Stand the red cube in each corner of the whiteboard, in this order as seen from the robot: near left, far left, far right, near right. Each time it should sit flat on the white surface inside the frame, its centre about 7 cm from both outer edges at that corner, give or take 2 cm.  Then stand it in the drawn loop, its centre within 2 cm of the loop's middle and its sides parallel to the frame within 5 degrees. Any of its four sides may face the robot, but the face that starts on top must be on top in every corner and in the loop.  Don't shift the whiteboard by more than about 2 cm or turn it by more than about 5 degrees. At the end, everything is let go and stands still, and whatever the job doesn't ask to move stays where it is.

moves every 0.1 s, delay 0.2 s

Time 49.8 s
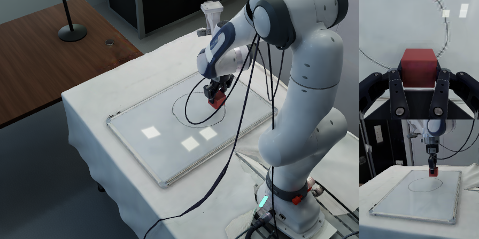C549 R533768508497600499578503562051e565620432

R468511509500500496490
R478510509501501496490
R484512509501501497490
R489513509501501497490
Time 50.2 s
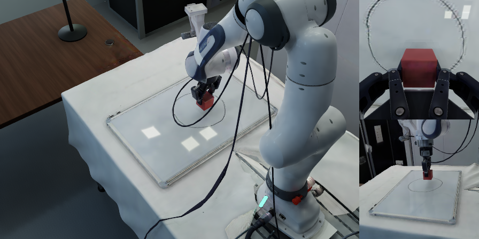C549 R522770508497600499578503563051e560622435

R491513509502501497490
R491512510502501498490
R491508510503501498490
R492508510503501498490
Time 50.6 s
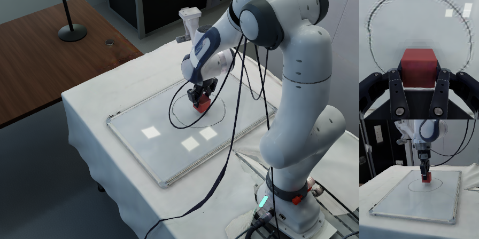C549 R519773508499600497578503563051e558624438

R493508510503501498490
R493509510503501499490
R494509510503500499490
R494508510503500499490
